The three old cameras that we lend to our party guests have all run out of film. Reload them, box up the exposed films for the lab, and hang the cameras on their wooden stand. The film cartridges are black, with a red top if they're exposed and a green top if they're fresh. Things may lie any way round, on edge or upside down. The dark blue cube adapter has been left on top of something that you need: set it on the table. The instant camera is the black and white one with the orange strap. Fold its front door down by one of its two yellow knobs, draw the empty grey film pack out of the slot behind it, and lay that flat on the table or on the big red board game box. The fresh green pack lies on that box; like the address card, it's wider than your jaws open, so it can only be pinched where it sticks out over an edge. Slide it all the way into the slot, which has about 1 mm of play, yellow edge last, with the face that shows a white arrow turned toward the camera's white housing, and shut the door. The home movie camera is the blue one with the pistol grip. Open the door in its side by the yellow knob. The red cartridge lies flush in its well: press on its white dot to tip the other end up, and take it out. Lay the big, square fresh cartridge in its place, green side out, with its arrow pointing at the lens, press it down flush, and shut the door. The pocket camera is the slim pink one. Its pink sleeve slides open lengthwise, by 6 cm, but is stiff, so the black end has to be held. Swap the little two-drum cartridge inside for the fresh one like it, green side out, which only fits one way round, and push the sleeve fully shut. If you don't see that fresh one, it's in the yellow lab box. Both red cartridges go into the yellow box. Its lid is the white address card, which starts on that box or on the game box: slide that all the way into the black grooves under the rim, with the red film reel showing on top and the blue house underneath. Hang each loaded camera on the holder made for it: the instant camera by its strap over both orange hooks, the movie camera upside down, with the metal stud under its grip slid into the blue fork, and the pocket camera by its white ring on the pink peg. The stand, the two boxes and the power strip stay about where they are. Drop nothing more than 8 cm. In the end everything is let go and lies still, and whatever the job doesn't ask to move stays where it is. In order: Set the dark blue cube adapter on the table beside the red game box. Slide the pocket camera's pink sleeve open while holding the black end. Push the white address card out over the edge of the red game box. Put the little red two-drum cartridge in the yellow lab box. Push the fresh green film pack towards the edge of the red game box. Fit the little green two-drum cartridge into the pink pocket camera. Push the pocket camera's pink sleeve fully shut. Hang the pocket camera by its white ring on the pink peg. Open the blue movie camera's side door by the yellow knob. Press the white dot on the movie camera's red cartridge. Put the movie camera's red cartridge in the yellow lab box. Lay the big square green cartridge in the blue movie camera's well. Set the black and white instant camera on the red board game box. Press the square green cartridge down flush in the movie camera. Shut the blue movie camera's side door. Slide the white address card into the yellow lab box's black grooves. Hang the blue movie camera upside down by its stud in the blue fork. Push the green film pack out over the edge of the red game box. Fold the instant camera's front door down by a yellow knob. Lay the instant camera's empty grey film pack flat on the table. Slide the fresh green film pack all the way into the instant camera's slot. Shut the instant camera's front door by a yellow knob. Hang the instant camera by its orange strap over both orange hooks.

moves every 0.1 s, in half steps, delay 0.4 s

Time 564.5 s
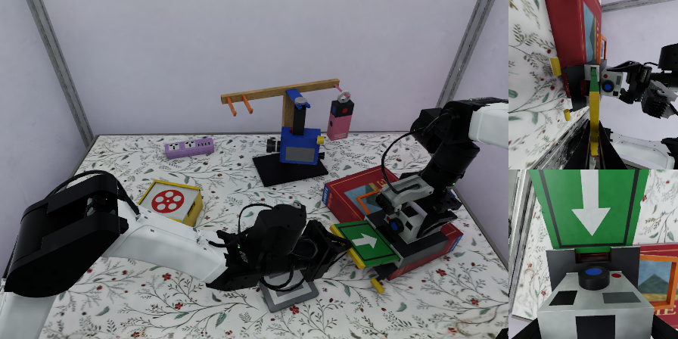C540 R578634359477597492463498593070 L545632346589528535526404511009

R499516502 L502514501508498479492
R496516502 L502514501508498479492
R496516502 L502514501508498479492
R494516501 L502514501508498479492
R493516500 L500514500507498481492
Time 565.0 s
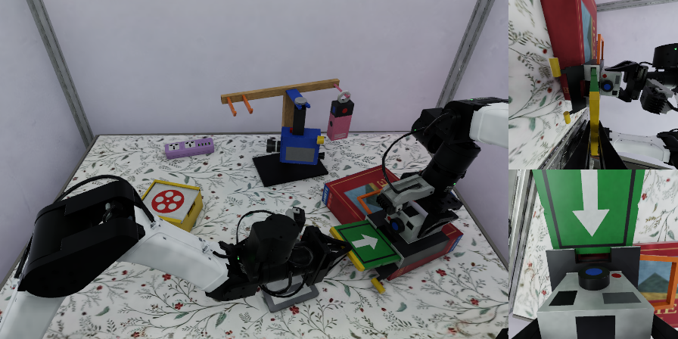C540 R578634359477597492463499593070 L546635346591518536517402507009

R493516500 L499512502507498481492
R493516500 L499512502506498483492
R493516500 L500512500505498484492
R493516500496498502490 L500508500505498489492
R493516500 L497504501503498492492
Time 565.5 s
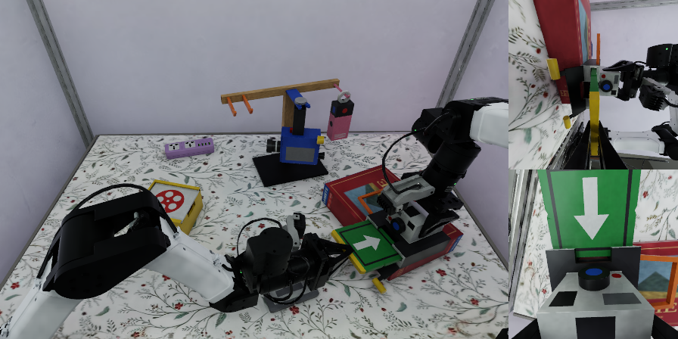C540 R579634359478597493463499593070 L547637346593508536507400503009

R493516500494498501490 L496500500
R494516498493498503490 L496500500
R494516498493498503490 L496500500
R494516498493498503490 L496500500
R493516500494498501490 L496502500
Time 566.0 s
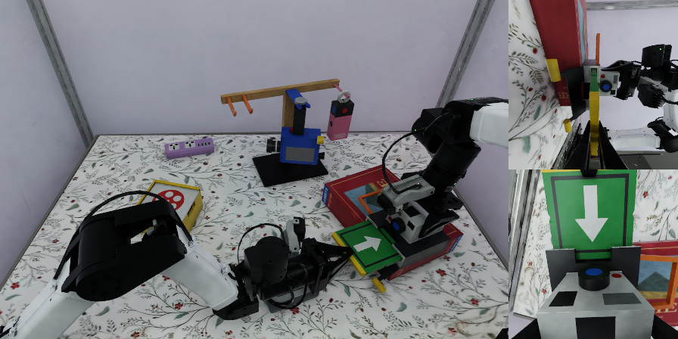C540 R579634359478597493463499593070 L547639347593500537500400501009

R493516500496498502490 L496500500
R493516500496498502490 L496500500
R494516498494498501490 L496500500
R494516498493498503490
R494516498493498503490
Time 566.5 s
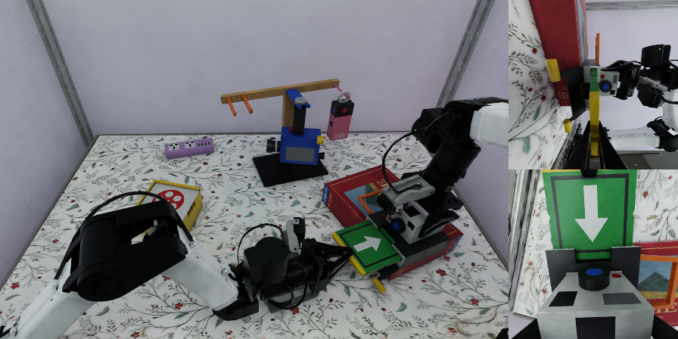C540 R579634359478597493463499593070 L547639347593500537499400500009

R494516498493498503490
R494516498494498501490 L502500501
R493516500494498501490 L508500503
R493516500496498502490 L515500507
R493516500496498502490 L519500507
R494516498494498501490 L524498511
R494516498493498503490 L529498511
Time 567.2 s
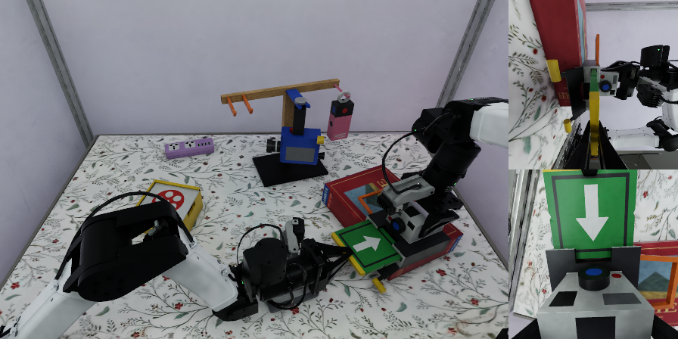C540 R579634359478597493463499593070 L547639347593499537499400500009

R494516498493498503490 L529498514
R494516498493498503490 L530498512
R494516498494498501490 L530498512498502503492
R493516500496498502490 L532498513
R493516500496498502490 L534498514
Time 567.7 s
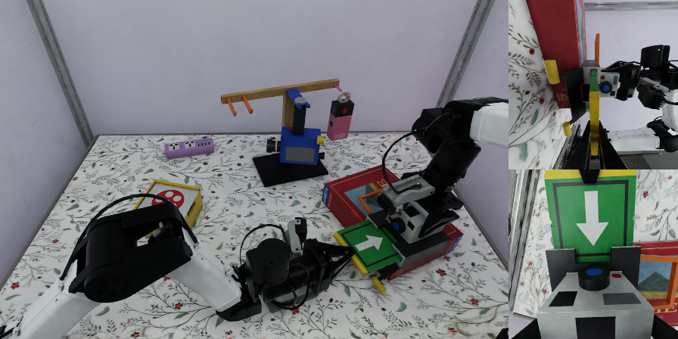C540 R579634359478597493463499593070 L549639347593498537498400500009

R494516498493498503490 L534498514
R494516498493498503490 L534498514
R494516498493498503490 L534498514
R494516498493498503490 L535498515
R493516500496498502490 L535498515
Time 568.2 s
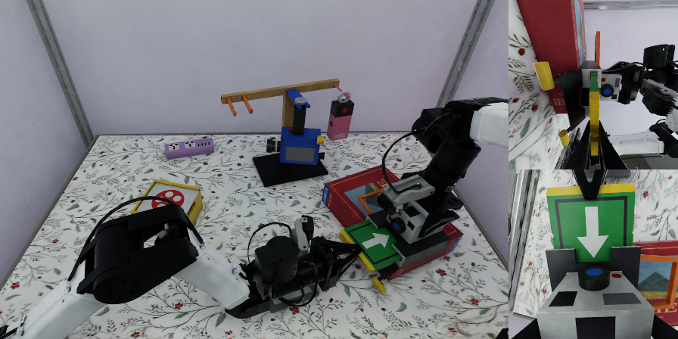C540 R579634359478597493463499593070 L553639349593497537497400499009

R493516500496498502490 L534498514
R493516500496498502490 L534498514
R494516498493498503490 L534498514
R492516497493498503490 L537498516
R490516496493496503490 L541498517
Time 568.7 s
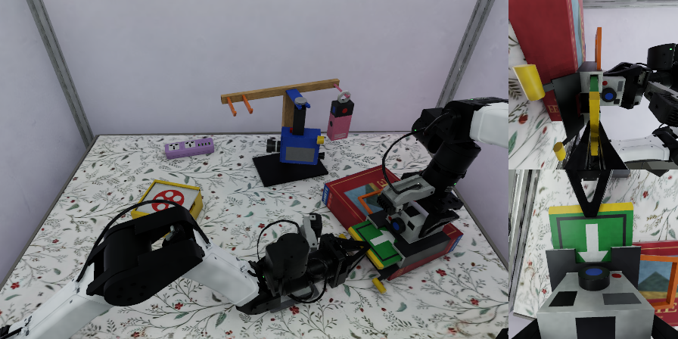C540 R579634359478597493463499593070 L558639351593497538497400499009

R488516497493496503490 L543498518497502505492
R482516495494496506490 L545498519497502505492
R477516495493496507490 L545498519496504507492
R474516493491496511490 L543498518496504507492
R468518491490496512490 L543498518495504508492
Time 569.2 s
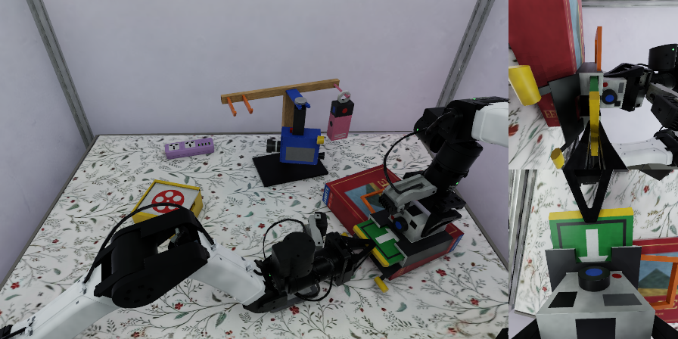C540 R581634360481598494463499593070 L561639352592496538496400498009

R460518489489496517490 L540498516495504508492
R454518487488496519490 L538496515496504510492
R450518485487494520490 L538498515496504510492
R441516484486494526490 L535498515496504510492
R438516482485494528490 L527498513495504508492
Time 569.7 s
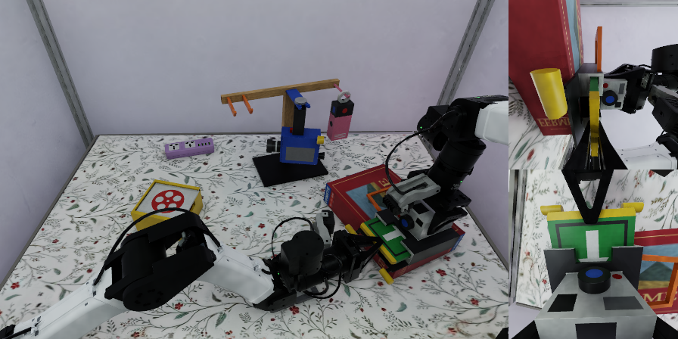C540 R585634361486599496464499593070 L565639354592494538494400498009

R438516482486496526490 L521500508495504508492
R438516482486496526490 L515500507495504508492
R438516482486496526490 L513500506496504507492
R440516483486496526490 L511500505496504507492
R441516481486496526490 L511502505496504507492
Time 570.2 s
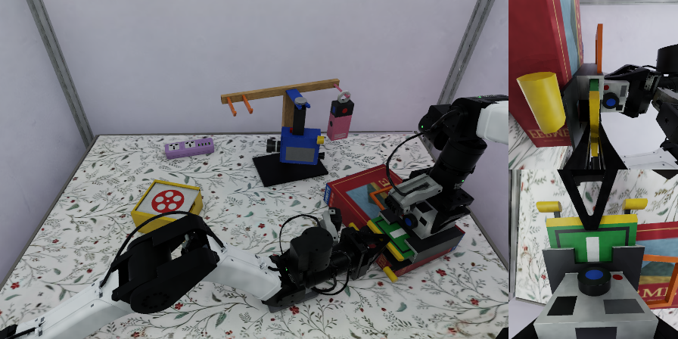C540 R586634362489599497463498593070 L569639355592495538496400498009

R446516485486498526490 L510502504497504505492
R450514485487498525490 L505504503
R453514484486498522490 L502504501
R453512484486498522490
R453512484487498520490
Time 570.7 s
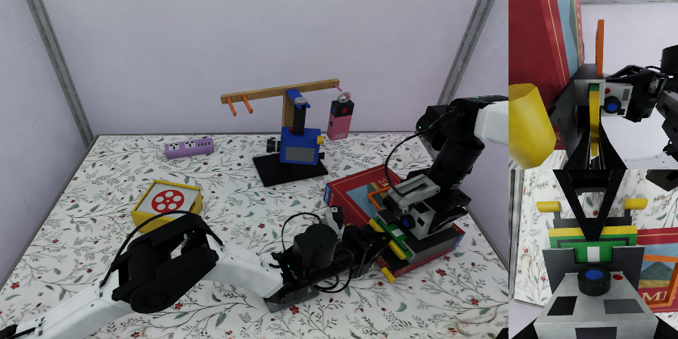C540 R584634361487599496462498593070 L570639356592498538498400499009

R453512484487500520490
R453512484487500520490
R453512484487500520490
R455512485487500520490
R455512485487500520490
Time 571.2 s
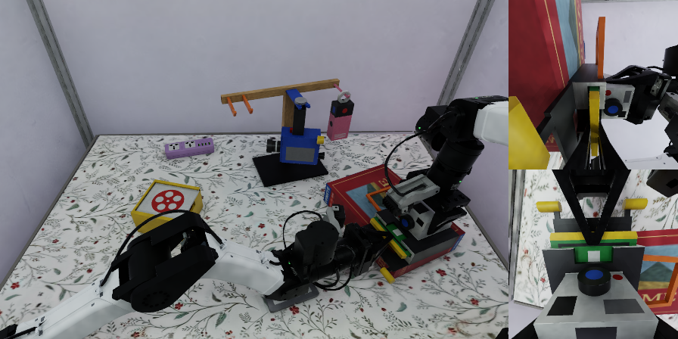C540 R584634361487599496462499592070 L570639356593499537499400500009

R453512484486500522490
R455512485487500520490
R475502491494500510490
R492494497499500502490
R495492497500500500490
R494492498 L497502498
R494492498 L495500497
R489492495 L492500495
R487492494 L487500494
R483494494 L484502492
R479494492 L480500490
R478494491 L479500492
R478496491 L480500490
R478496491 L480498490498500506492
R479496489 L479498489498500506492
R477496488 L479498489498500506492
R477498488 L479498489498500506492
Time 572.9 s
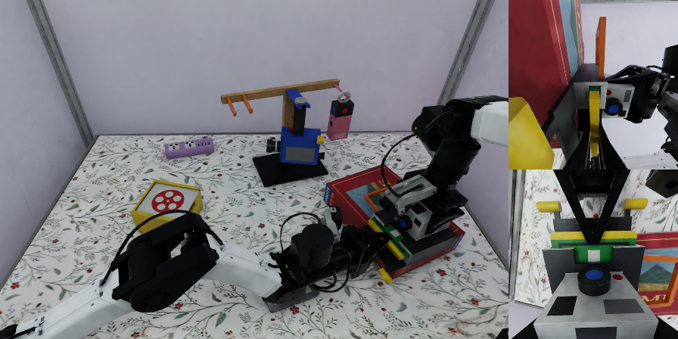C540 R582634361488599496462499592070 L569639356593496537496400499009

R480498490 L483498489496500507492
R484498492 L486498491496500507492
R488502493 L490498494497500508492
R488508493 L490498494498500506492
R488510493 L490498494498500506492
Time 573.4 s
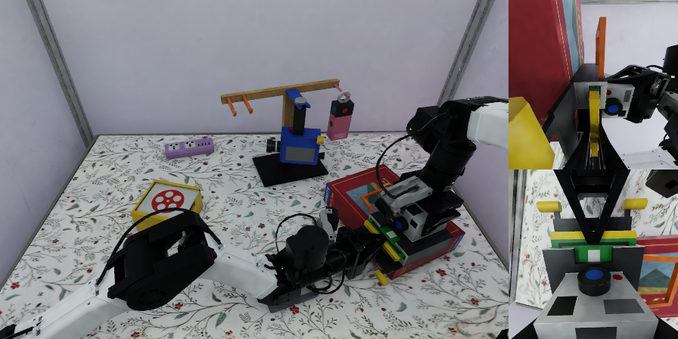C540 R580634360488599496462499592070 L566639355593496537496400499009

R490516494 L493498493498500506492
R493522496 L496500495
R496522495
R496522495
R495520497
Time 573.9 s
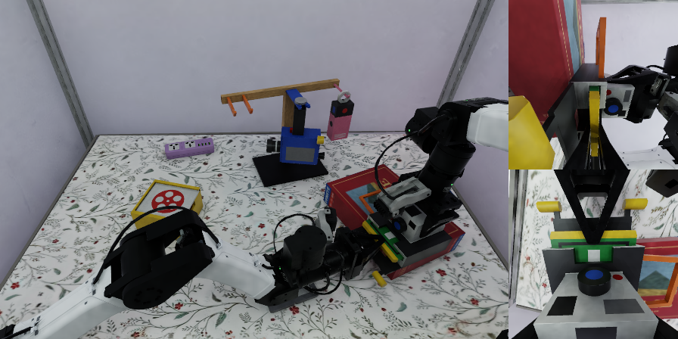C540 R579634359487599497462498593070 L565639354593497536498400499009

R495520497
R495520497
R495520497
R495520497
R495520497
R495520497
R495520497
R495520497
R495520497
R495520497
R495520497
R495520497 L501500503498498499516
R495520497 L501500503498498499516
R495520497 L501500503500498500514
R495520497 L500496500
R495520497 L501494498
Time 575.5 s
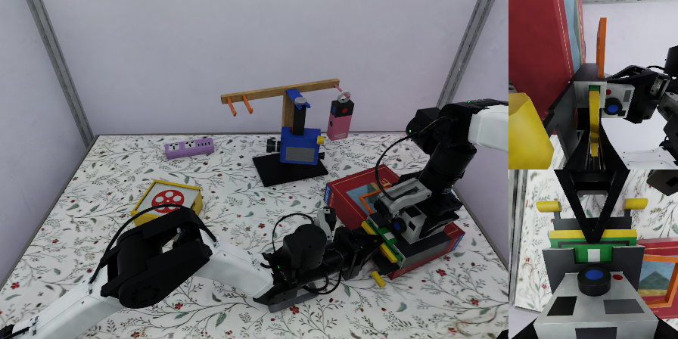C540 R579634359486599498462497593070 L565639354593499536499400499009

R495520497 L502494497
R495520497 L496494495
R495520497 L488494493
R495520497 L482492491
R495520497 L480488490
R495520497 L482482491503502495500
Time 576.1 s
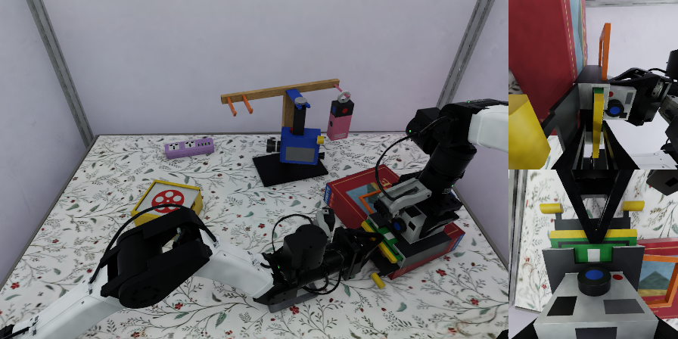C540 R579634359486599498462497593070 L565640355593500538500400501023

R495520497 L482482491503502495500
R495520497 L485482493504502493500
R495520497 L490482494499502502500
R495520497 L493478493496502510500
R495520497 L494476494493502522500
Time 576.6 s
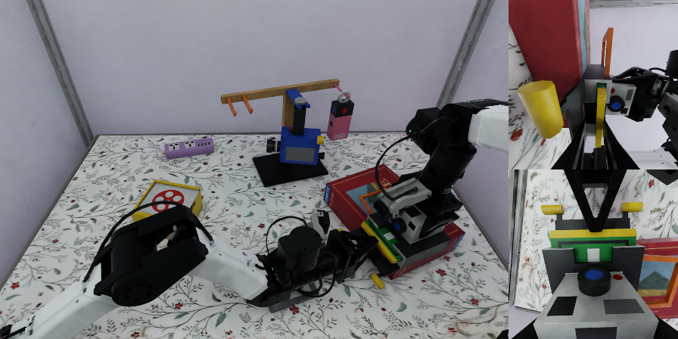C540 R579634359486599498462497593070 L561641353593502538502400501023

R495520497 L496480495489504533500
R495520497 L499490497490502527483
R495520497 L504508498493504519483
R495520497 L509516496495504511490
R495520497 L513514499498504506500
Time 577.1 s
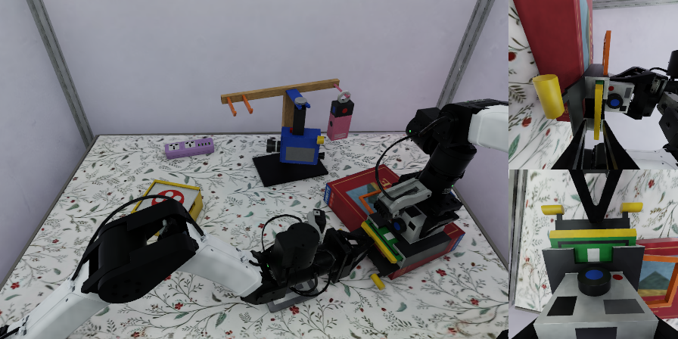C540 R579634359486599498462497593070 L559639353592509538509400504023

R495520497 L515502498
R495520497 L516494501
R495520497 L516494501
R495520497 L514494500
R495520497 L513498499
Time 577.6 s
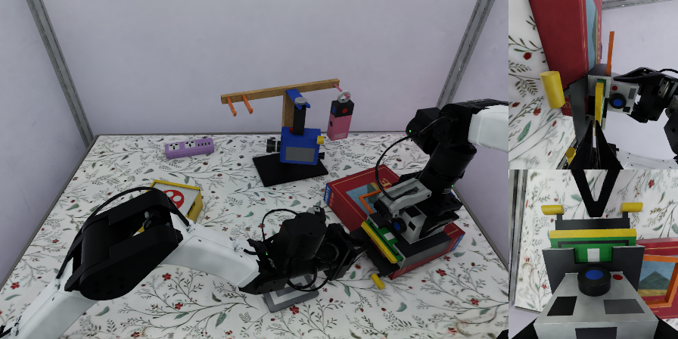C540 R579634359486599498462497593070 L558640352590521537520402508004

R495520497 L508510498
R495520497 L504520498
R495520497 L502522497
R495520497 L501520498
R495520497 L500510500
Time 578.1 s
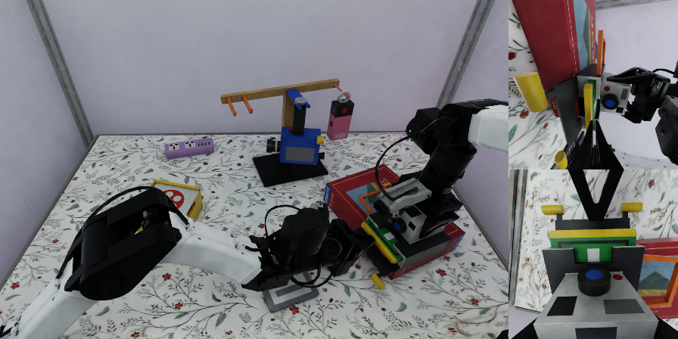C540 R579634359486599498462497593070 L559636353591519537517402507004

R495520497 L500500500
R495520497 L500496500
R495520497 L500496500
R495520497 L500496500
R495520497 L500496500
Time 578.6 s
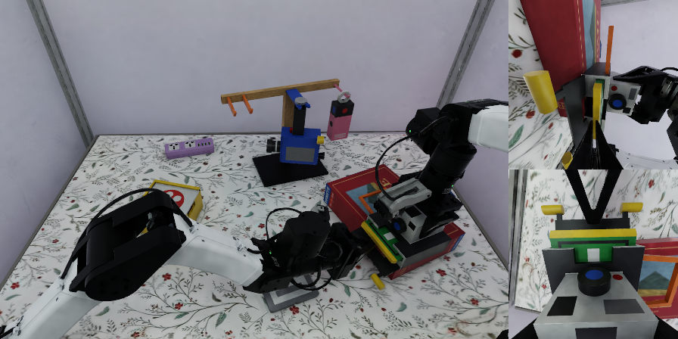C540 R579634359486599498462497593070 L560639352591521536519402507004

R495520497 L499496502
R495520497 L500496500
R495520497 L500496500
R495520497 L500496500
R495520497 L499496502
R495520497 L502496504
R495520497 L507498504
R495520497 L510498504
R495520497 L513498506
R495520497 L513506506
R495520497 L513512506
R495520497 L511518505
R495520497 L511520505
R495520497 L511522505498498506500
R495520497 L511522505497498508500
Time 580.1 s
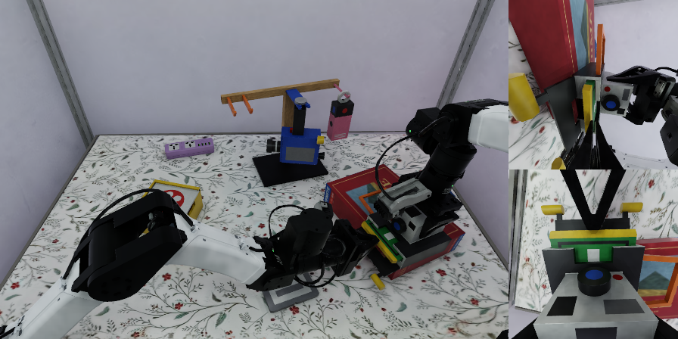C540 R579634359486599498462497593070 L562637353592517536516402506004

R495520497 L510522506497500508500
R495520497 L508524505497500508500
R495520497 L508522505497500508500
R495520497 L510524504497500508500
R495520497 L511524505497498508500
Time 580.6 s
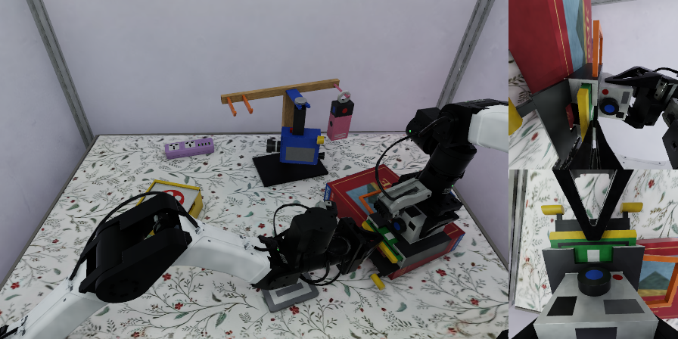C540 R579634359486599498462497593070 L564636354592516536515401506004

R495520497 L511524505497498508500
R495520497 L507524504497500508500
R495520497 L502524504496500510500
R495520497 L499524502496500510500
R495520497 L500524500496500510500
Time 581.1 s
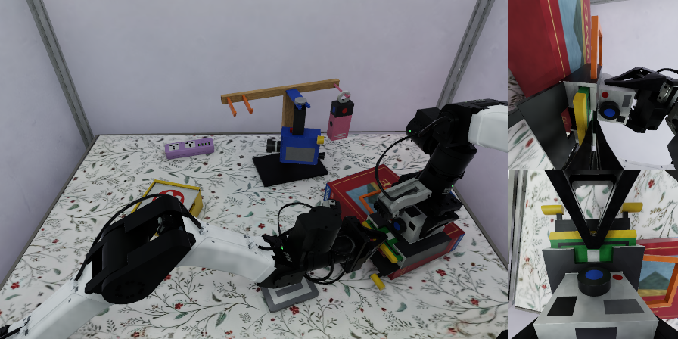C540 R579634359486599498462497593070 L566636355592515536515401505004

R495520497 L499524502497498508500
R495520497 L499524502497498508500
R495520497 L497524501497500508500
R495520497 L497522501497500508500
R495520497 L497522501497500508500
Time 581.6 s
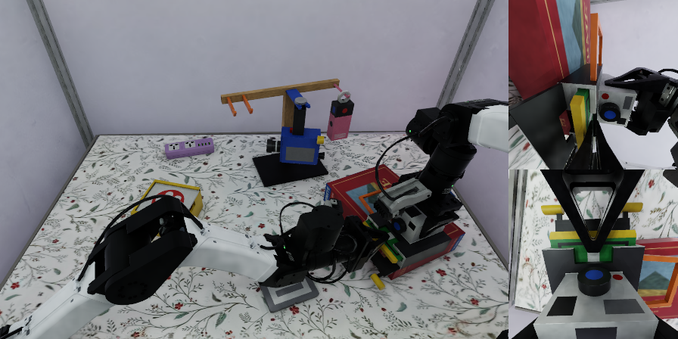C540 R579634359486599498462497593070 L567636355592516536515401505004

R495520497 L498522499497500505500
R495520497 L497522498497500505500
R495520497 L497522498
R495520497 L497520498
R495520497 L497520498
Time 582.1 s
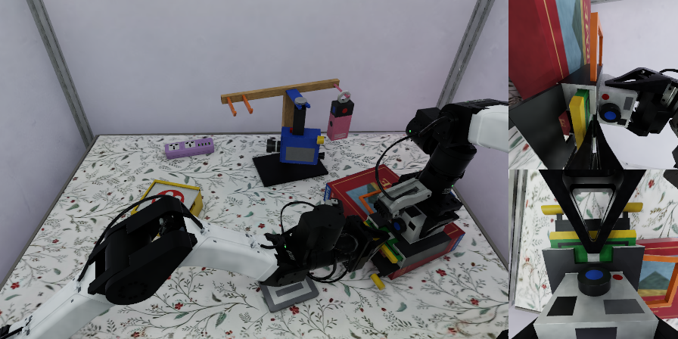C540 R579634359486599498462497593070 L567636355592517536516401506004

R495520497 L497520498
R495520497 L497520498
R495520497 L498520499
R495520497 L498520499
R495520497 L497520501
R495520497 L497518501
R495520497 L497518501
R495520497 L497518501
R495520497 L496518500
R495520497 L496518500
R495520497 L497516501
R495520497 L496518500
R495520497 L496516500
R495520497 L497516501
R495520497 L497516498
R495520497 L489508495
R495520497 L483498494
R495520497 L471496489498500503507
R495520497 L460494484498500506508
R495520497 L455496481497500508506
R495520497 L457498482497500508500
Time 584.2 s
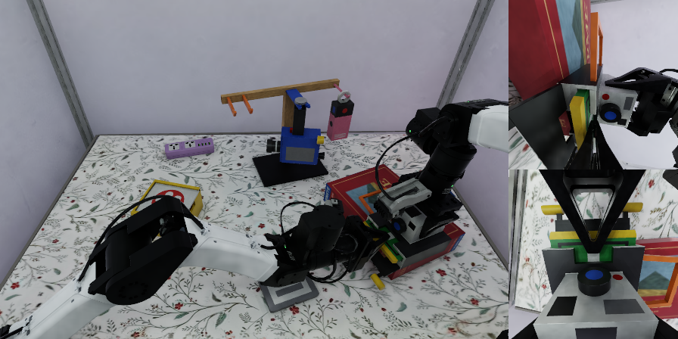C540 R579634359486599498462497593070 L567636355592515536514401505003

R495520497 L466498486497500508500
R495520497 L476500489512502510500
R495520497 L493450496533506500500
R495520497 L514396504554510487500
R495520497 L525374509566514482500
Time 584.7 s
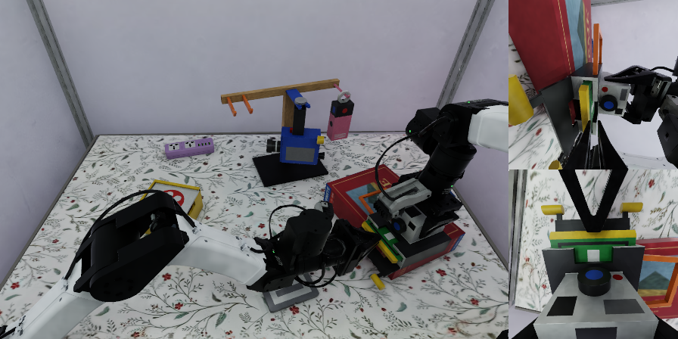C540 R579634359487599498462497593070 L560640352591520536518402507009

R495520497 L529370511571514481500
R495520497 L529372511574516481500
R495520497 L531370510575516479500
R495520497 L530372512577516480500
R495520497 L529378511576516482500
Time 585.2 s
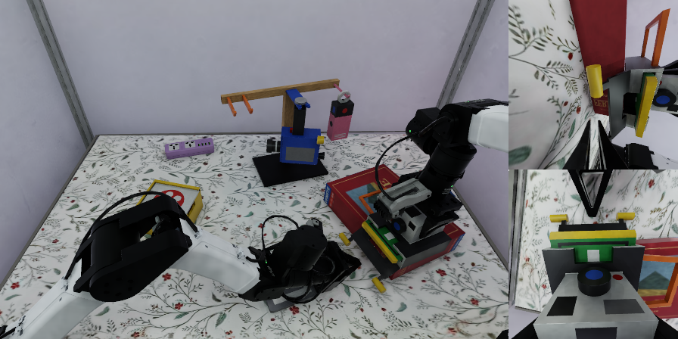C540 R579634359487599498462497593070 L555655350587536534540409494010

R495520497 L527384510576516484500
R495520497 L526388512575516486500
R495520497 L526394512577516487500
R495520497 L523394512560510484500
R495520497 L523394512544506478500
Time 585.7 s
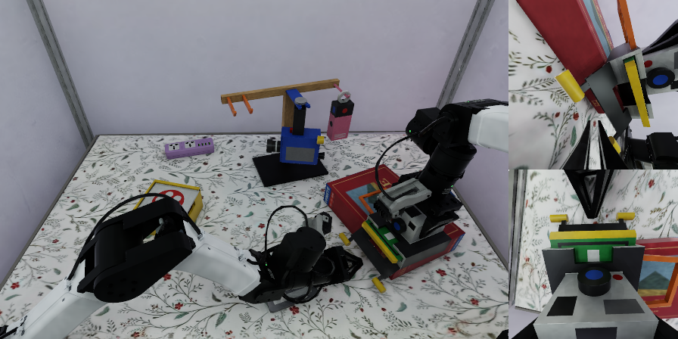C540 R579634359487599498462497593070 L556654351589531534543418462010

R495520497 L520396513532504475500
R495520497 L520394513526502474500
R495520497 L520394513522500473500
R495520497 L520394513520500472500
R495520497 L520390513517500470500
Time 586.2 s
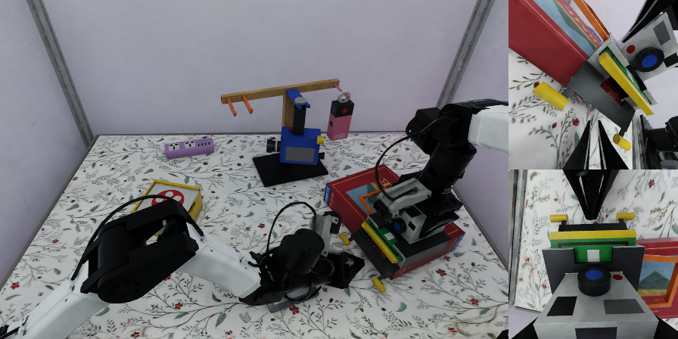C540 R579634359487599498462497593070 L556653350590528533543431441010

R495520497 L520390513515500469500
R495520497 L519394512512498470500
R495520497 L515402510510498473500
R495520497 L509422508507498478500
R495520497 L505438508505498484500
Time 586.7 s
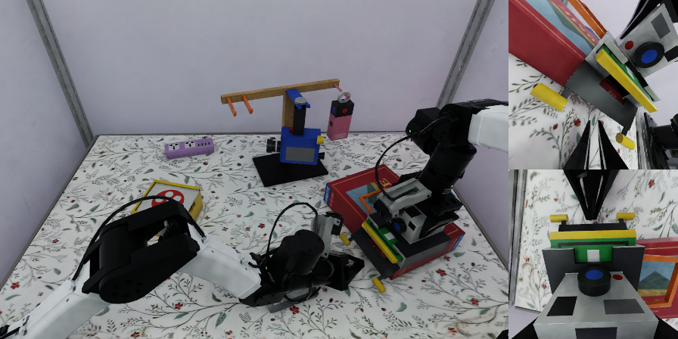C540 R579634359487599498462497593070 L557653351591527533542435437010

R495520497 L502454504505498489500
R495520497 L501474503502498494500
R495520497
R495520497 L498512499
R495520497 L498518499
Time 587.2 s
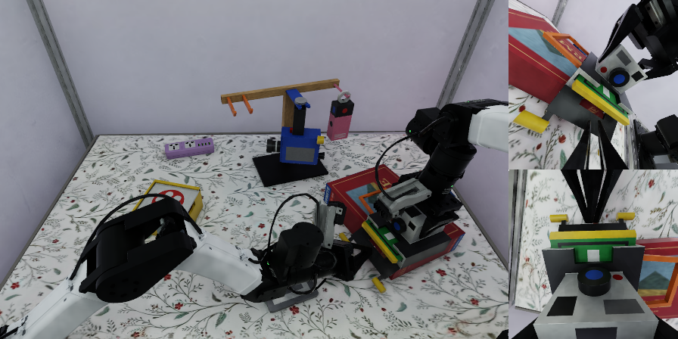C540 R579634359487599498462497593070 L559643352593516534535434434010

R495520497 L499518497
R495520497 L499518497
R495520497 L499518497
R495520497 L499516497
R495520497 L499516497
R495520497 L499516497
R495520497 L498516499
R495520497 L503514499
R495520497 L506512502
R495520497 L512510503
R495520497 L516508505
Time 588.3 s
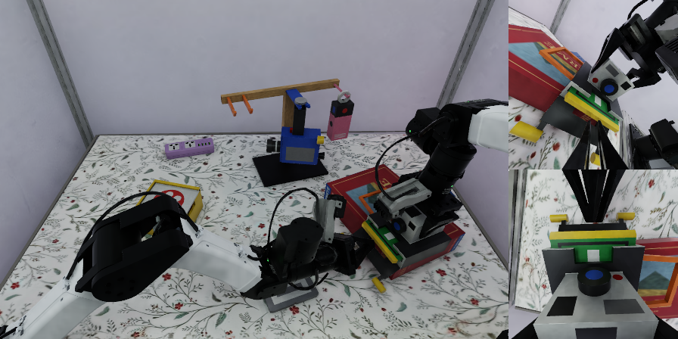C540 R579634359487599498462497593070 L559639352593512535534433434010

R495520497 L516512505
R495520497 L514524504
R495520497 L513536506498500506500
R495520497 L514542504497500508500
R495520497 L513542506497500508500
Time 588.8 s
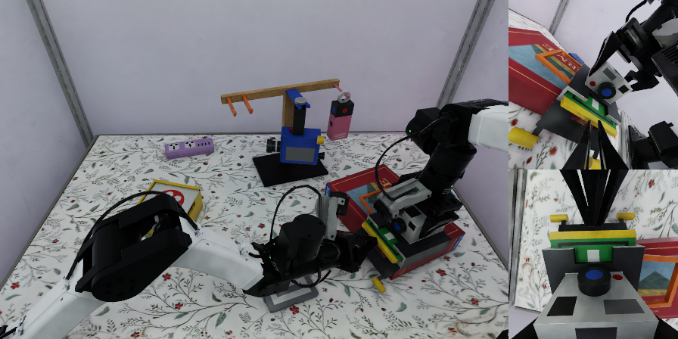C540 R579634359487599498462497593070 L561636353593511535533433433010

R495520497 L513542506497500508500
R495520497 L513544506497500508500
R495520497 L513544506497500508500
R495520497 L513544506496500510500
R495520497 L513546506496500510500
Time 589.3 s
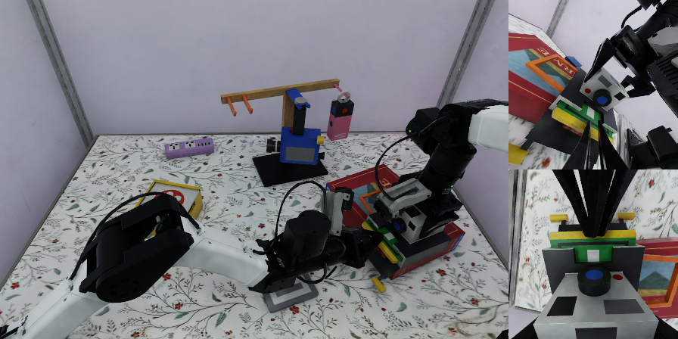C540 R579634359487599498462497593070 L563635354593510535533433433010

R495520497 L513546506496500510500
R495520497 L513548506496500510500
R495520497 L508550505496500510500
R495520497 L503550502496500510500
R495520497 L502552501496500510500
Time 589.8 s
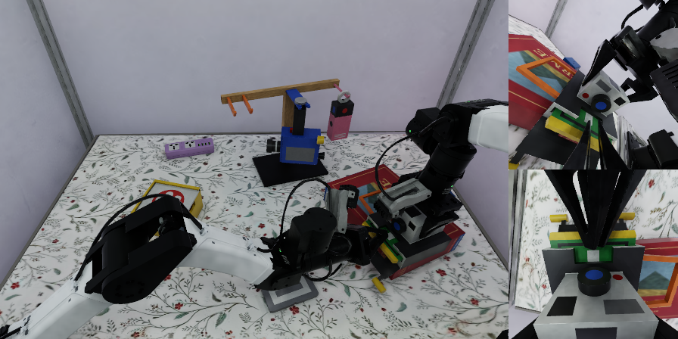C540 R579634359487599498462497593070 L566634355593510535532433433010

R495520497 L500552500496500510500
R495520497 L500552500496500510500
R495520497 L499552502496500510500
R495520497 L497550501496500510500
R495520497 L496550500495500511500
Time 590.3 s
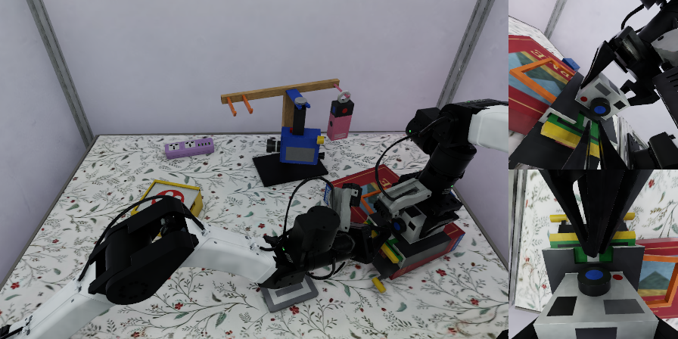C540 R579634359487599498462497593070 L567633355593509535532433433010

R495520497 L496550500495500511500
R495520497 L494548498496500514500
R495520497 L494548498496500514500
R495520497 L494546498496500514500
R495520497 L494546498496500514500
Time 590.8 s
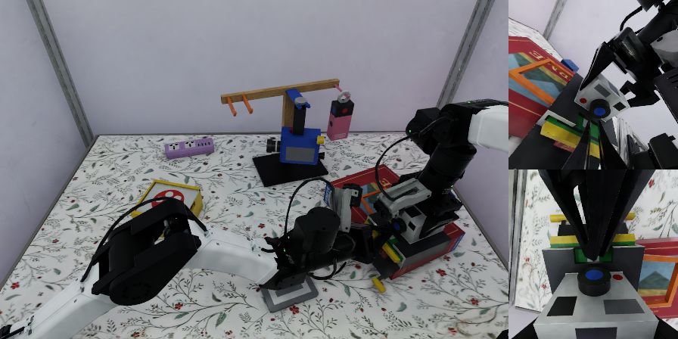C540 R579634359487599498462497593070 L568633355593507535531433433010

R495520497 L494544498496500514500
R495520497 L496544500496500514500
R495520497 L496544500495500511500
R495520497 L496542500495500511500
R495520497 L494542498495500511500
R495520497 L494544498496500514500
R495520497 L494542498496500514500
R495520497 L494544498496500514500
R495520497 L494544498496500514500
R495520497 L496542500494500513500
R495520497 L500500500500500500500
R495520497
R495520497
R495520497
R497516498
R498506499498500499490
R500500500500500500490
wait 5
R499506502 L497496498
R499510502 L492488497
R500516500 L487482494
R500520500 L481478493
R500520500 L468478487
R500520500 L459478483
R499520502 L454474483
R499520502 L454470483
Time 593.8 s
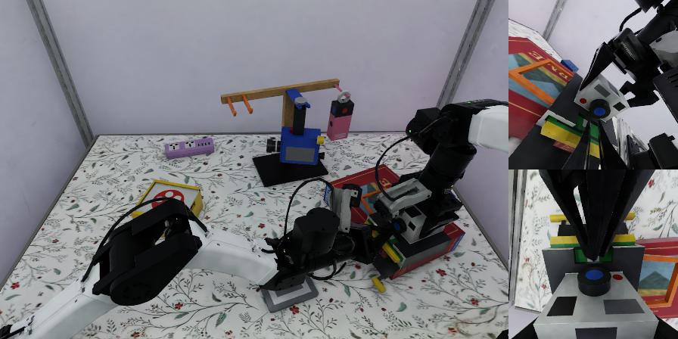C540 R579634359487599498462497593070 L567633355593506535530433432010

R499520502 L455464481
R499520502 L461418483506500483500
R499520502 L487350494514500464500
R499520502 L503326499515500457500
R499520502 L512324503516500456500
